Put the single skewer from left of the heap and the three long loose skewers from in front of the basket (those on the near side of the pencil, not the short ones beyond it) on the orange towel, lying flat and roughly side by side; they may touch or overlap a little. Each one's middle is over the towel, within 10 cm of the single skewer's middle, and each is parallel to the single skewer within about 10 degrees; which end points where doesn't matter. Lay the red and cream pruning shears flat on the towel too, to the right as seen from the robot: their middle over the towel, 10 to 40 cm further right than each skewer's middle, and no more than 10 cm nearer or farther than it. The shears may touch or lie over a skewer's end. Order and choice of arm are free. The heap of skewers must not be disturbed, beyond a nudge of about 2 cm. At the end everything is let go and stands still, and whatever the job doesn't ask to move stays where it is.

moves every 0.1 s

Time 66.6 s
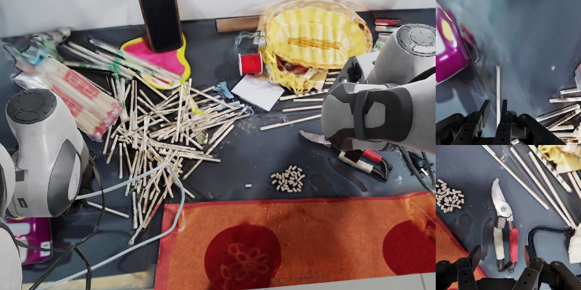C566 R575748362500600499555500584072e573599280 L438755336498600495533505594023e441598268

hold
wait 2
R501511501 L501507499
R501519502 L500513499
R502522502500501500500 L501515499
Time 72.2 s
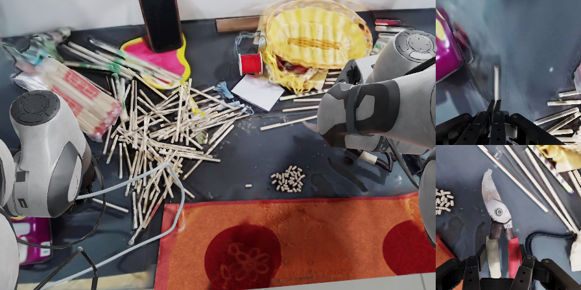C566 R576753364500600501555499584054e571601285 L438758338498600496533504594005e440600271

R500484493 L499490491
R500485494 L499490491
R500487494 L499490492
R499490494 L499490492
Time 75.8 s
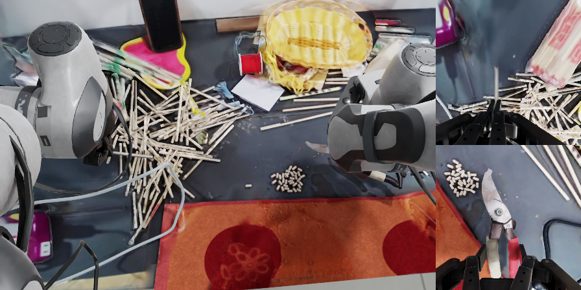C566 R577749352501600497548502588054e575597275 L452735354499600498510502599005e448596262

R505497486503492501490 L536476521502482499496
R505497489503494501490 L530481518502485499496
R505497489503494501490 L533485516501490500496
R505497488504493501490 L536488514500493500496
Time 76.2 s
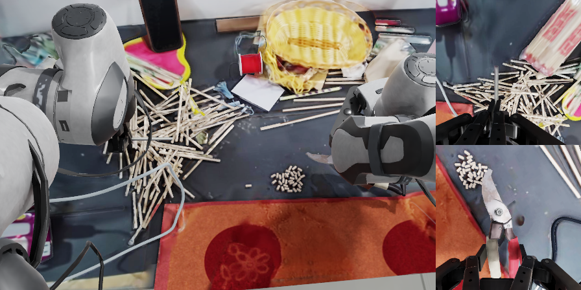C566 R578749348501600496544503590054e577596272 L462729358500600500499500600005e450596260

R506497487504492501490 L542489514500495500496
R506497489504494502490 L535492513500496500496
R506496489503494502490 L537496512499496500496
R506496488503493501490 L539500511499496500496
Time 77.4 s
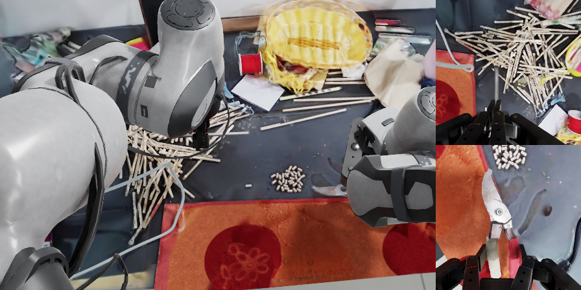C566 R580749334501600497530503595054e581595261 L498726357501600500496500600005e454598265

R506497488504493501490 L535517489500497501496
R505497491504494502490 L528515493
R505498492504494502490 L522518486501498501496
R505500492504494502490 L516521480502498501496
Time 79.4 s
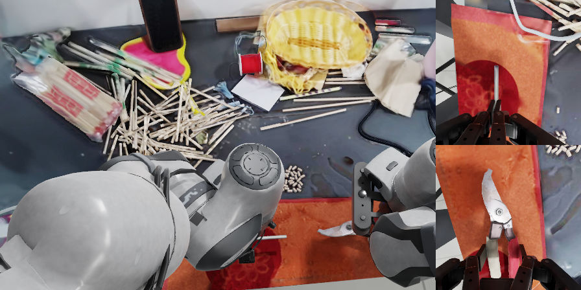C566 R583756320500600498512502599054e589595258 L515751314498600498493502600005e460597261

R503507505 L511519498
R503507506 L510520500
R504507506 L510520501
R504506506 L510519501
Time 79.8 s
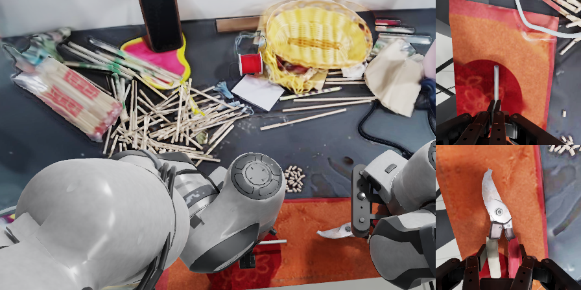C566 R583757319500600498512502599054e589595260 L515754313498600499493501600005e460599265

R504506506 L510517501
R504505506 L510516501
R504505506 L511515501
R504504507 L511513502e510507514
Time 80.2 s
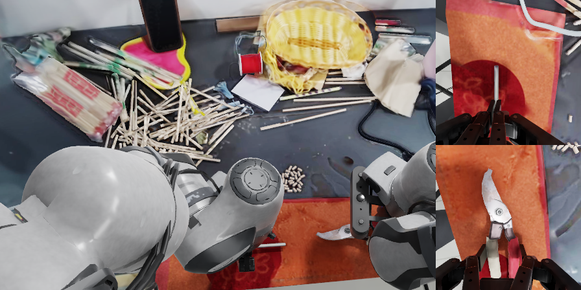C566 R582759319499600498512502599054e588595262 L515757312498600499492501600005e461600269

R504503507 L511511502e510506511
R505502508 L511508503
R505501508 L511506503
R505501508 L510505503
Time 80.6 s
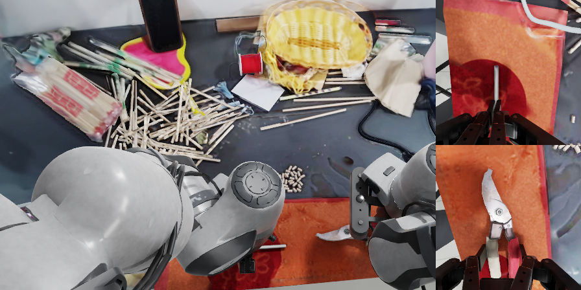C566 R582759318499600498512502599054e588596263 L515759312498600499493501600005e462600269

R505501508 L509505504
R505501508 L509505504
R505501508 L510505504
R505501508 L510505503
R505501508 L510505503
R505501507 L510505503
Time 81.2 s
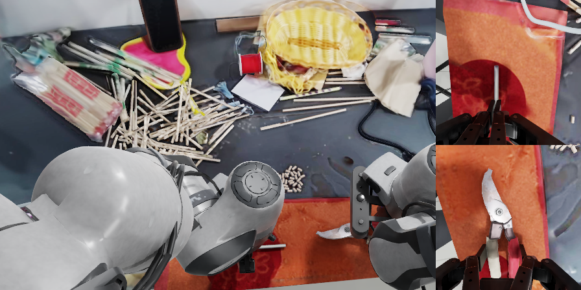C566 R583759319499600499513501599054e588596264 L515759312498600499493501600005e462600269

R504500505 L510505503
R503500504 L510505503
R502499504 L509505502
R502499504 L506504502
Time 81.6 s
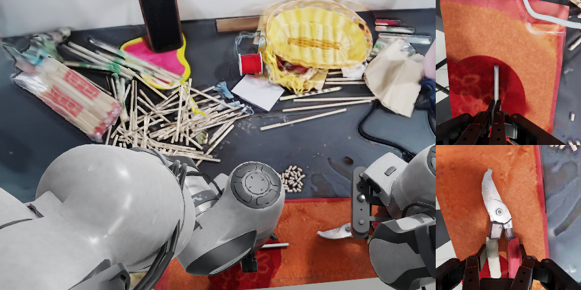C566 R583760320500600499513501599054e587596265 L517759312500600500492500600005e463601270

R502499504 L504503501
R502499504 L502502501
R502499504
R502499504
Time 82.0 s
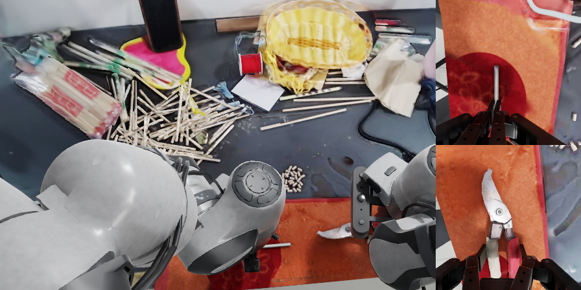C566 R583760320500600500513500599054e587596265 L518760312500600499491501600005e463602272

R502499504
R502499504
R502499503
hold
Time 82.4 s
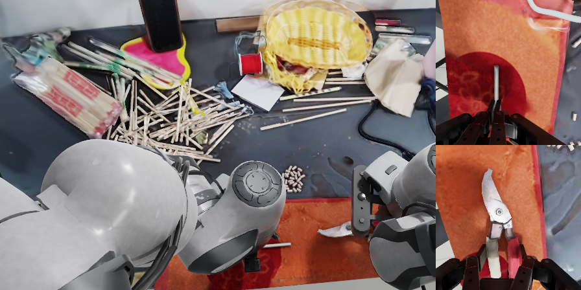C566 R584759320500600500513500599054e587596265 L518760312500600499491501600005e463602272

hold
hold
hold
R500499500500500500516 L499498501501501500514
R500499500500500500516 L499498501501501500512
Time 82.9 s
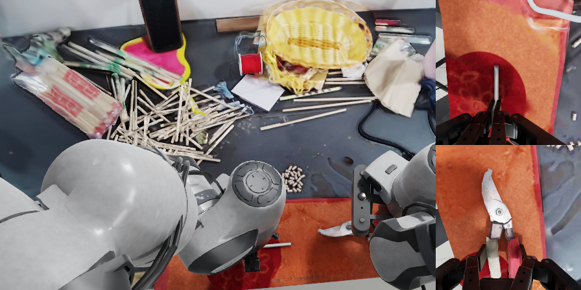C566 R584759321500600500513500599057e587596265 L518760312500600499491501600009e463602271

R500496500500500500516 L499495501501501501511
R500494499500500500510 L498491500
R500487498 L498477500
R499479496 L498463499
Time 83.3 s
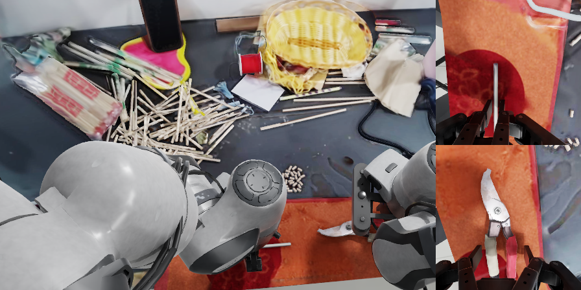C566 R584758321501600501512499599070e588596263 L519758313501600500491501600016e463601269

R498475501499500501466 L495451496
R497472506499500502466 L490444494
R496472509500499502469 L486441492501502502500
R497479506500499501480 L485456491501502502500
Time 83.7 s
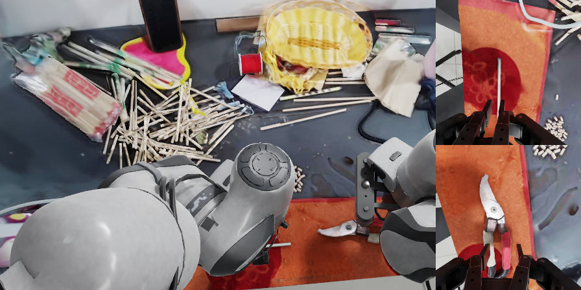C566 R584752324501600501512499599041e595596253 L520744313502600500490500600016e461596254

R497484511499498501490 L479459489501502502540
R497488518498497500500 L474461486500502502540
R497490525498496500500 L470458485499502502540
R497493519497497500500 L474466488499502502540
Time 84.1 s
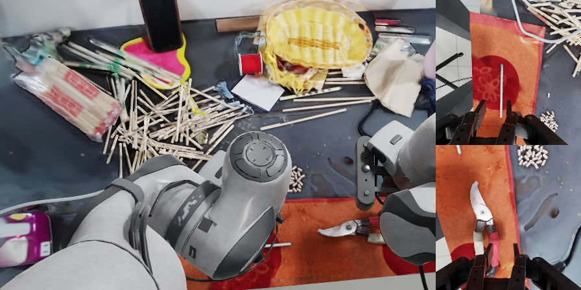C566 R583747331500600503510497599036e596596252 L516733312501600500491500600040e457595239

R499499522497497500500 L468468488500502501540
R500504524496496499500 L463470487500501500540
R500506531496496499500 L457470486499501500536
R502507524497496498500 L464477487499501500527e479508453
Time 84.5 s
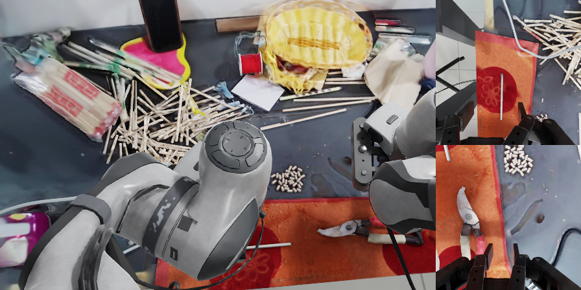C566 R581746339498600502508498600036e593596259 L508724312500600501490499600075e452595227

R503508528498496497500 L462479487499502500518
R503508530498496498500 L459482486499502500510
R503508535498496498500 L453482486
R504507528499496497500 L461487487
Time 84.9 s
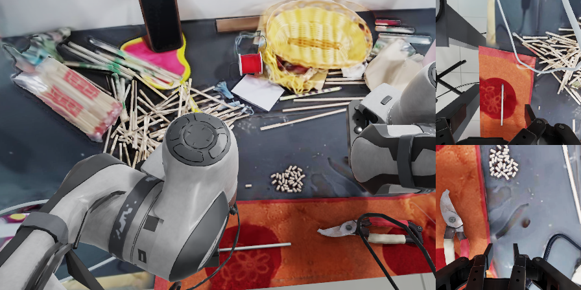C566 R580747348497600501506500600036e583596269 L498718311500600500490500600089e447598217

R506508530499496496500 L459486488
R505508532499496496500 L455485488
R504508536499496497500 L449483489
R504508527498496497500e452515529 L456487491
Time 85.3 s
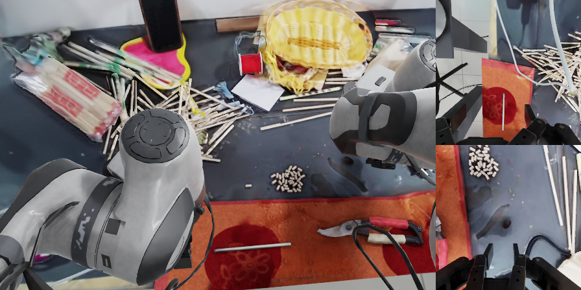C566 R580748359499600503503497600036e569598277 L488714310501600500490501600089e443601208

R503509526497496498500e459517529 L455487491
R502509527496496499500 L453487490
R500509533497496500500 L448485490
R500508525497497500500 L458488491e507521466
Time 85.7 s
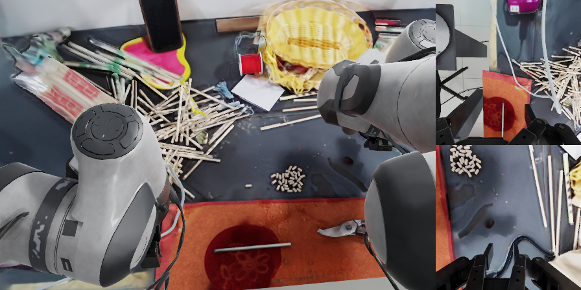C566 R580749368501600503500497600036e559602284 L477709309501600500490500600089e442605200

R500509526497497500500 L457487491e509521467
R499510528496497501500 L454487490
R497510533497497502500 L449485490
R498509526497498502500 L459489490
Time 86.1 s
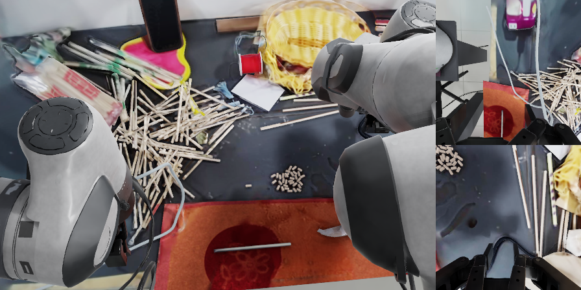C566 R580749378502600503497497600036e555607290 L465704309501600500490500600089e443609193

R498510526497498502500 L460488490
R497510524497497502500 L460489489
R496510525497497502500 L460489490
R497510522497498502500 L463489490
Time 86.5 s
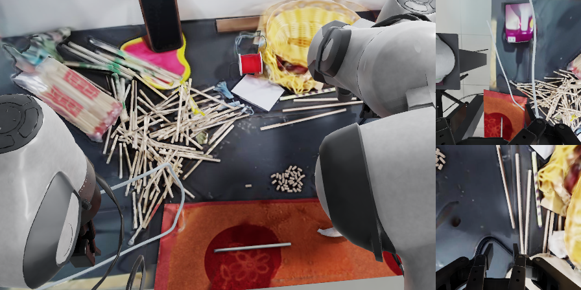C566 R580750386502600502495498600036e552611296 L455701308501600501490499599089e444613189

R497509516497498502500e501512518 L472492491
R497509512497498503500e503511516 L477492492
R497508510497499503500 L480493492
R498507508497499503500 L481493492498502501500
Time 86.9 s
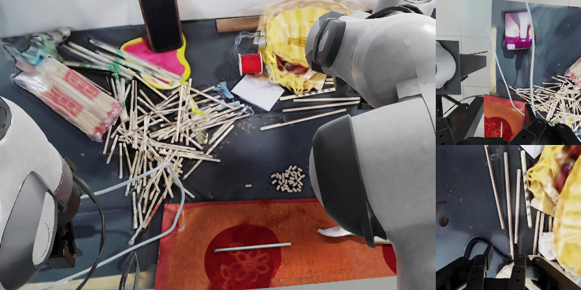C566 R580751391502600502494498600036e552614299 L450699307501600501490499599089e445614187

R497506507497499503500 L482492493e513504496
R497507505497498503500 L483492493e513503496
R497507505497498503500 L483493493498502501500
R497507504497499503500 L484493493498502501500
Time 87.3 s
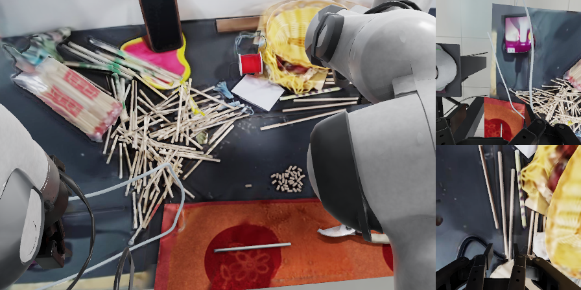C566 R580751394503600502493498600036e552615301 L446698307501600501490499599089e447615187

R497507504497499503500 L485493493498503501500
R497507502497499503500 L488494494498503501500
R496507500498499503500 L491495494498503501500
R496507498498499503500 L493496494498502501500
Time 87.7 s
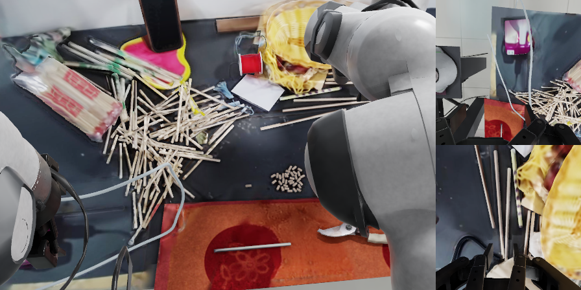C566 R580751396503600502493498600036e551616302 L445697307501600502490499599089e447615187

R496506496498499503500 L493497493498502501500
R497506496498500503500 L493497493
R497506496498500503500 L493497493
R497506496498500503500 L493497493498502501500
R497506496498500503500 L493497494498502501500
R497506496498500503500 L494497495
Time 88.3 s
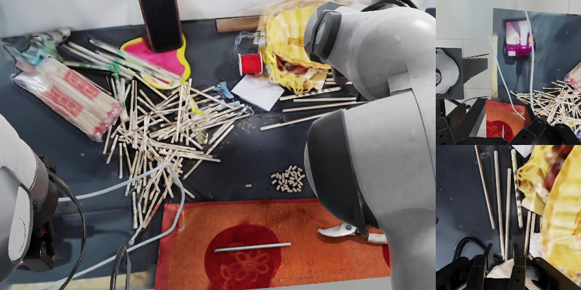C566 R580752395502600501493499600036e551616302 L444697306501600500491500600089e448615186

R497505497498500503500 L497498497
R498503498 L498499498
L499499498
L499499498
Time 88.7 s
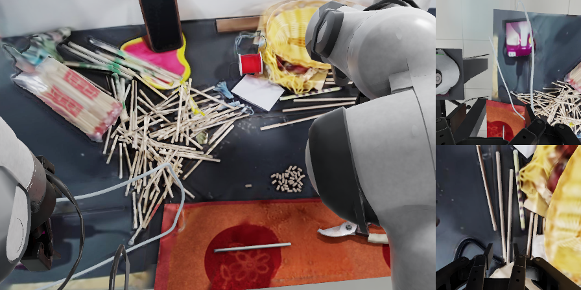C566 R579753395501600500493500600036e552617303 L443697306501600500491500600089e448615186

L499499498
L499499498
L499499498
hold
hold
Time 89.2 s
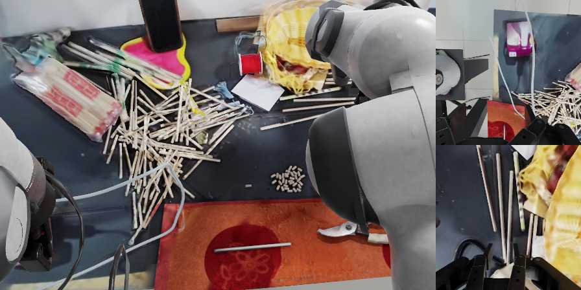C566 R579753395500600500493500600036e552617303 L443696305501600500492500600089e448615186

hold
hold
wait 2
R499508501
R499514501
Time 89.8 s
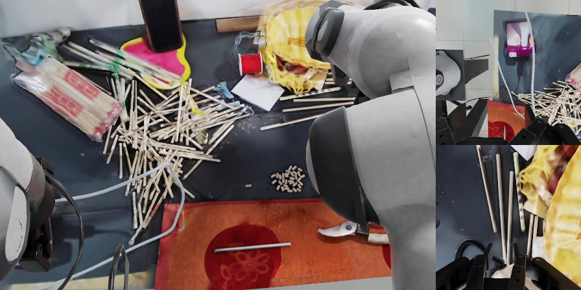C566 R579754394499600500493500600036e552617303 L443696305500600500492500600089e449615186

R499518502
R501518503
R502516505
R502511506
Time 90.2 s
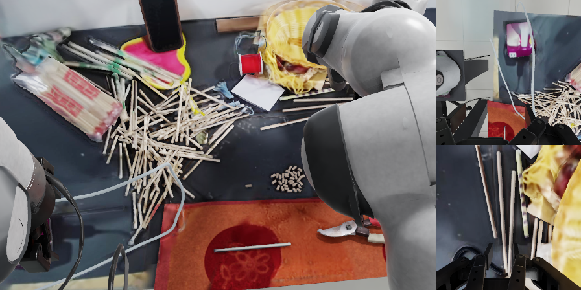C566 R578758394499600498493502600036e551620306 L443696305500600500492500600089e449615186

R503509506
R503507506
R503507505
R503507505
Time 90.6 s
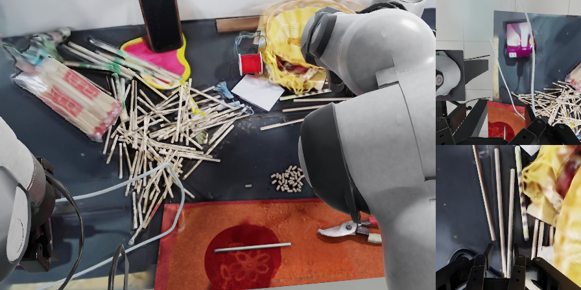C566 R578761394499600498493502600036e551621307 L443696305500600500492500600089e449615186

R503507504
R503506504
R503504504
R503503505
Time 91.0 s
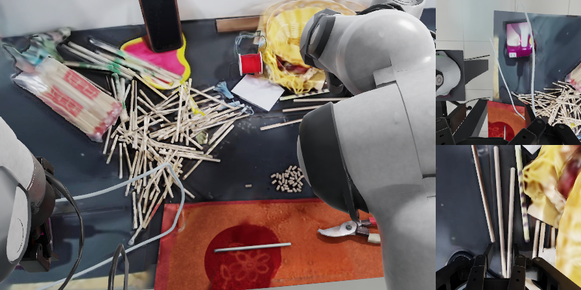C566 R578762394499600498493502600036e550622308 L443696305500600500492500600089e449615186

R504502505
R504502504
R504502504
R503502504
R503502504
R503502503
R503502503
R503502503
R503502503
R503502503
R503502502
R502502500
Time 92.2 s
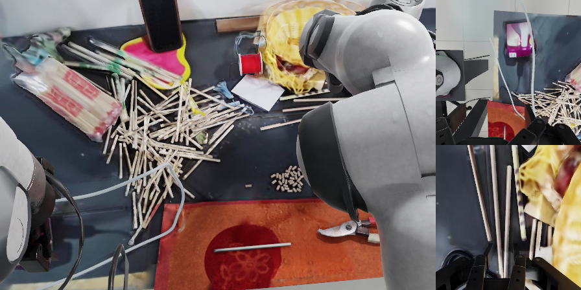C566 R578762396500600500493500600036e550622308 L443696305500600500492500600089e449615186

R502502499
R501502498
R501502498
R501502498
R501502498
R501502498
R501502498
R501502498
R501500498
R501499498
R501499498500500500490
R501499498500500500490
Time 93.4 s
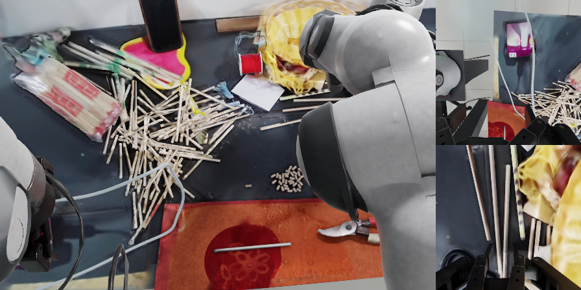C566 R578762396500600500493500600030e550622308 L443696305500600500492500600089e449615186

R501500497500500500492
R500500497
R500500497
R500500497
R500500497
R500500497
R500500497
R500500497
R500500497499500500474
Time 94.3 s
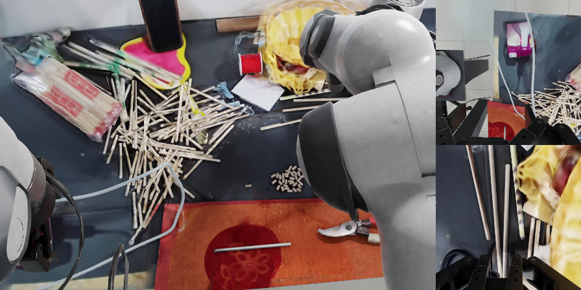C566 R578762396500600500493500600024e550622308 L443696305500600500492500600089e449615186

R500500497499500500474
R500500497499500500477
R500499497499500500488
R500498496499500500489
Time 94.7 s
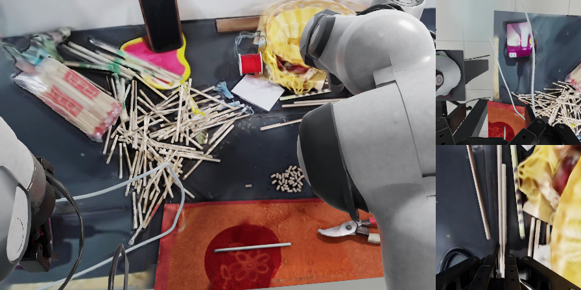C566 R578762396500600500493500600010e550622308 L443696305500600500492500600089e449615186

R500498496499500500489
R500498496499500500489
R500498496
R500498496
R500498496
R500498496
R500498496
R500498496
R496497496
R492495496
R486494496
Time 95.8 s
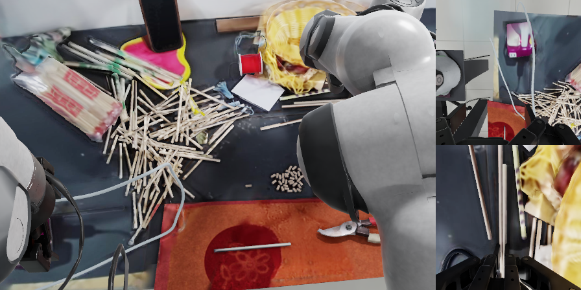C566 R578762395500600500492500600010e550622307 L443696305500600500492500600089e449615186

R481492497
R478484497
R478477498
R482464498
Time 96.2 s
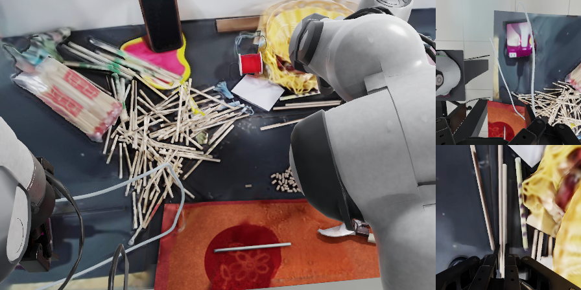C566 R573760394501600500492500600010e548620305 L443696305500600500492500600089e449615186

R486453497
R491459498
R494470498
R496481498
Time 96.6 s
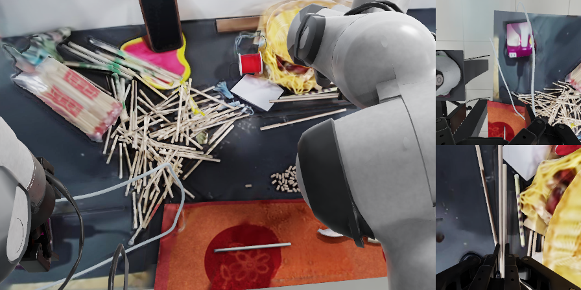C566 R570751393500600500492500600010e549616300 L443696305500600500492500600089e449615186

R498489499
R498492501
R498492502
R498491504
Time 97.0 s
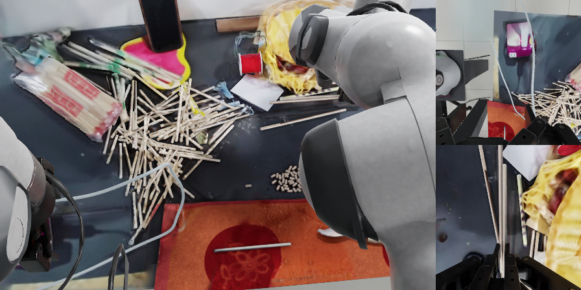C566 R571751392500600499492500600010e549615299 L443696305500600500492500600089e449615186

R498491504
R498490505
R498490505
R498490504
R498490505
R498490505
R491490491
R484490478
R484490479
R480489474
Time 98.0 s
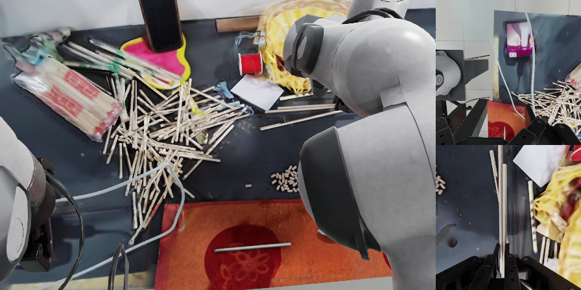C566 R567752386500600497492503600010e549613296 L443696305500600500492500600089e449615186

R479488471
R478488466
R481488472503501500490
R480487471503501501490
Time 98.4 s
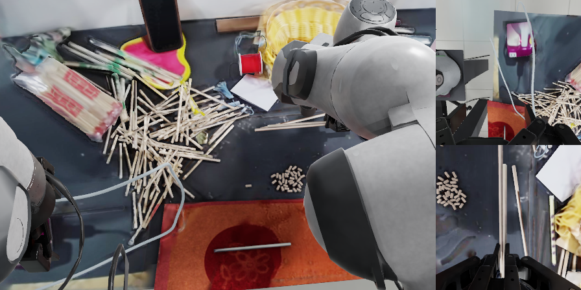C566 R562752376501600497492503600010e549608290 L443696305500600500492500600089e449615186

R480487469503501501490
R478487466503501501490
R481488473503501501490
R479488472503501502490e530481475
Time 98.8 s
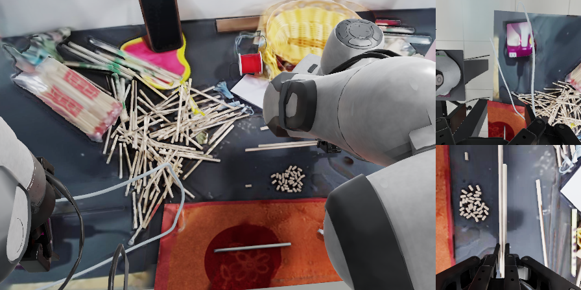C566 R556752364502600497491504600010e552604283 L443696305500600500492500600089e449615186

R478488472504501502490e533481475
R476488468504501503490
R477487475504501503490
R476487474503501504490
